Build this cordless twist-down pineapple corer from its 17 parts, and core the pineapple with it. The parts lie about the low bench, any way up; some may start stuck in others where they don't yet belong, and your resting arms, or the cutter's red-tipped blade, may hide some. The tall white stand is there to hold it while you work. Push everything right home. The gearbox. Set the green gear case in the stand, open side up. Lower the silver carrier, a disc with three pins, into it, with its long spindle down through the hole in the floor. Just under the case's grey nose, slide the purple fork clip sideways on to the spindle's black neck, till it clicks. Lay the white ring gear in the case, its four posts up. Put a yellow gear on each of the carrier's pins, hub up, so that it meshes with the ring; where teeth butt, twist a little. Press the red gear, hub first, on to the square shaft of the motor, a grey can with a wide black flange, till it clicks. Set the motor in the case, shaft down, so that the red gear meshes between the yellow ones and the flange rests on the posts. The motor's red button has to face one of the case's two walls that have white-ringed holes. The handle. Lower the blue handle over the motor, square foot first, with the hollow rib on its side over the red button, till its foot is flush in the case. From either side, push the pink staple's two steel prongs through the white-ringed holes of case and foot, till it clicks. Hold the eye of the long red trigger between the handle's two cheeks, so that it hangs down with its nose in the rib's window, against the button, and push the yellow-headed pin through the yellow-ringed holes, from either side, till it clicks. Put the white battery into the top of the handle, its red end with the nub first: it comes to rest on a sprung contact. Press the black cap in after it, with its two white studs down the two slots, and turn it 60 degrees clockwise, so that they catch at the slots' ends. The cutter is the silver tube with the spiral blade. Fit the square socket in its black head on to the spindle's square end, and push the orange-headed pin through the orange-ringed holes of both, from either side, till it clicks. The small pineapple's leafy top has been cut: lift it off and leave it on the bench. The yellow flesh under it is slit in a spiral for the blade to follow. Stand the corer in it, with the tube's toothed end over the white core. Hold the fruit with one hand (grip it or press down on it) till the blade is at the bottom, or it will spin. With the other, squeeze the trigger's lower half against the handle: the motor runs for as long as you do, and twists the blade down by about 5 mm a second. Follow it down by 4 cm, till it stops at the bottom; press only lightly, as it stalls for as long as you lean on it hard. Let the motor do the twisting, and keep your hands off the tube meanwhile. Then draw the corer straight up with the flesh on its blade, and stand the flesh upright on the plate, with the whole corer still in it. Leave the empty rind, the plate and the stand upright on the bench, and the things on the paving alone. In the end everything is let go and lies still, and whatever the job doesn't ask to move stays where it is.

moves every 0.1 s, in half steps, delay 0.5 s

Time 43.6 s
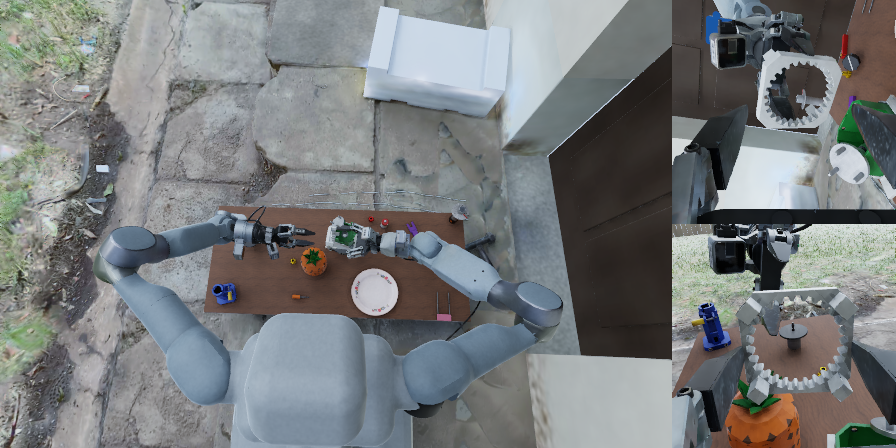C573 R496791330406527521524507597070e620724262 L484783332599512494487596475067e377703294

R559522503494508467490 L555510473470494516500
R559520503494506468490 L546512480470494516500
R561522504494506467490e506494485 L537510489468494516500
R559522503494506467490e503498490 L517512508468494518500
R553520501494506470490 L504510520470494518500e515480506
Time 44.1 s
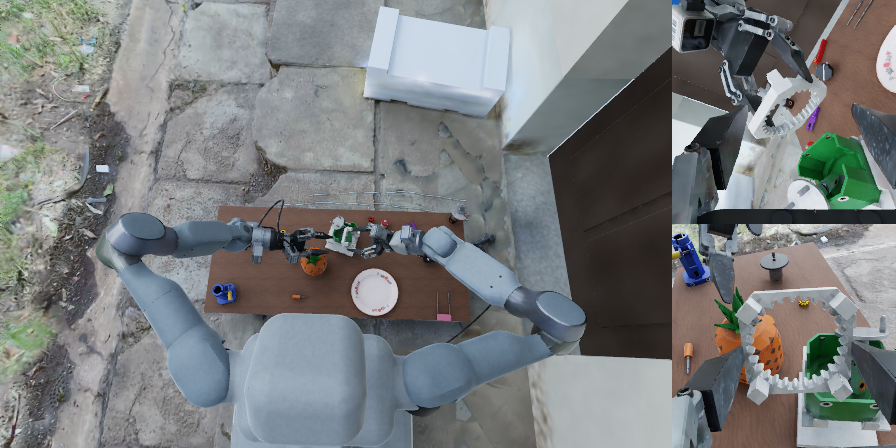C573 R511798331420556524531504595070e625715255 L498788328597524497478582447067e385694301

R538514501495504478490 L489512540472492518500e498490496
R527508503496504486490 L485506554472490516500
R512504499497502494490 L481508557472492516500
L479512557472492518500e502502502
L475516558472492518500e483520496
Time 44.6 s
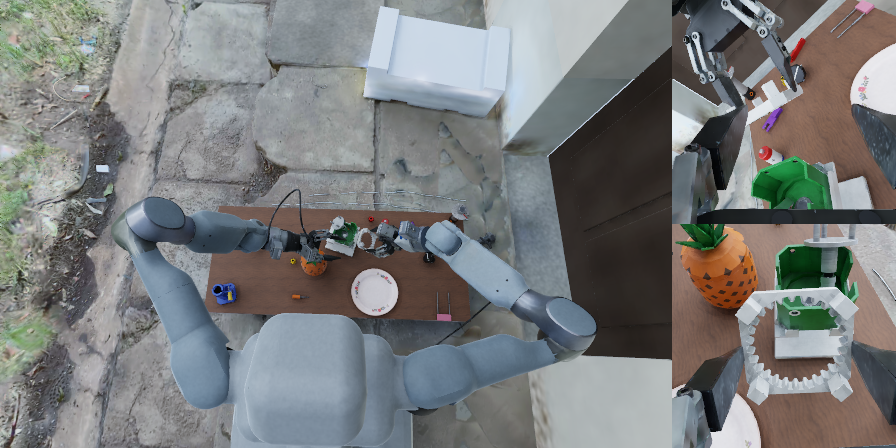C573 R526805332442578524537499593070e626712253 L505793328592538494471557423067e396687307

L481506559469490514500
L483508557472490516500
L482510553476492515500e499528504
L489508538483496510500e488534500
L494502533487494506500
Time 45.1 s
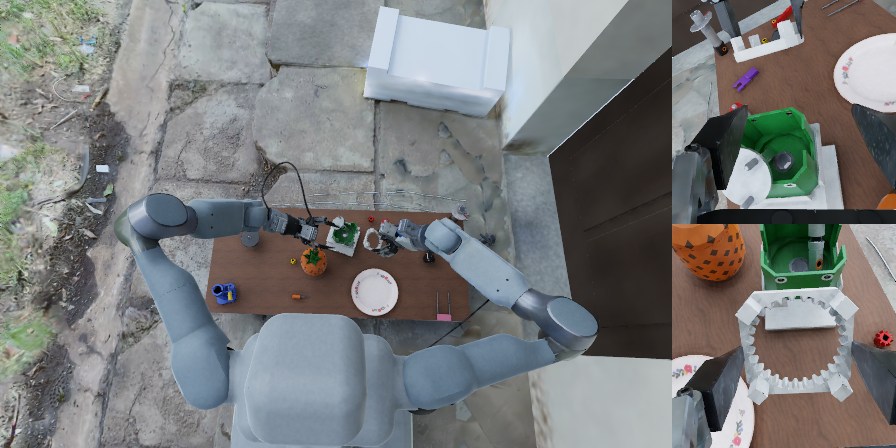C573 R530806332448582524539498592070e626712253 L499798340586549489472528408067e398686308

L495502527487494506500
Re501488506 L495504525487496508500
Re501488506 L495504521489496505500
L496502519493498505500e504514503
L497504510494498503500
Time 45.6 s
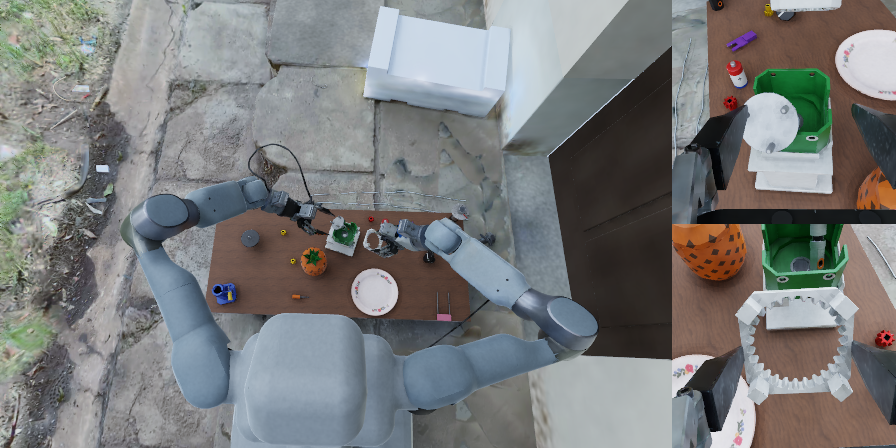C573 R530806332448582523539499592070e626711253 L494801350581556483476505403067e398691309

L500500512494498503500
L496502513492498503500
L498500516492498503500
L499500510
L502500504
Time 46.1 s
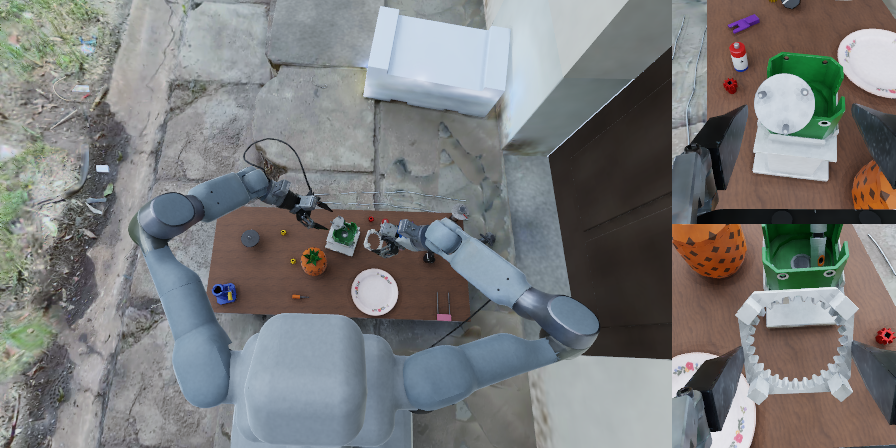C573 R530806332448582523539499592070e626710254 L493803354579558480478496402067e400693310

hold
L504498498
L504498500
L504498500
L504498500
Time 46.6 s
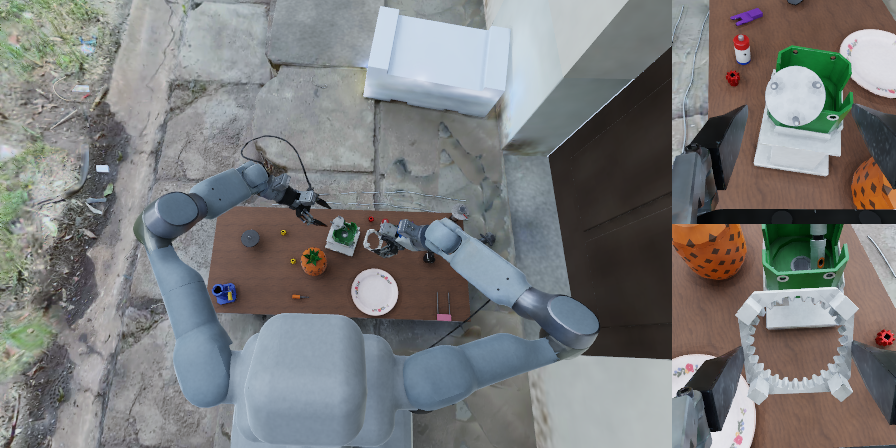C573 R530806332448582523539499592070e626710254 L491804356578559478480491402067e401695311

L504498500
L504498500
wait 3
L508504497500500500487
L516510496500500500487
L524516495500500500491
L523516493
L520512496
L514508498
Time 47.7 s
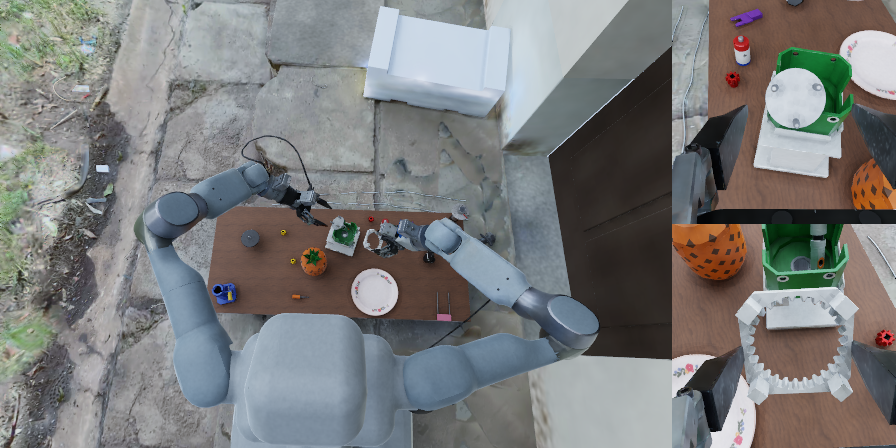C573 R530806332448582523539499592070e626710254 L492804356578559478480490403064e402695311

L512508499
L510510499
L512510499
L510506499
L506504499500500498473
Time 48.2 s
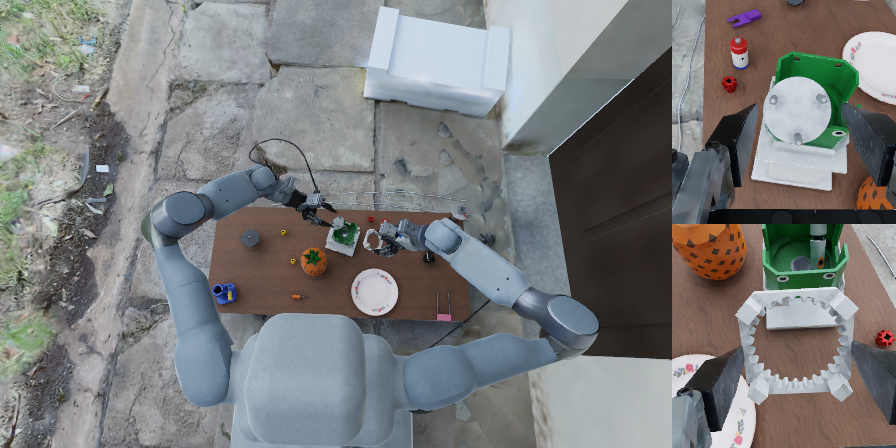C573 R530806332448582523539499592070e626710254 L497807355578559478480490403055e405697312

L506506499500500500473
L504504500500500500481
L502502500500500500490
L500502498500500500489
L500502498500500500489
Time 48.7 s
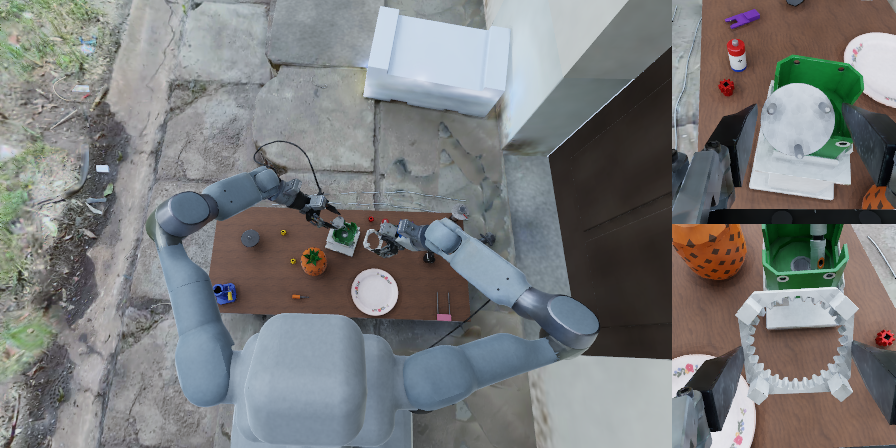C573 R530806332448582523539499592070e626710254 L500809354578558478480490403047e406698313

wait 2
L504490498500498502490
L506478497
L509478493500492512490
L508486497501482522490
L511488489501480524490
L510492485499480524490
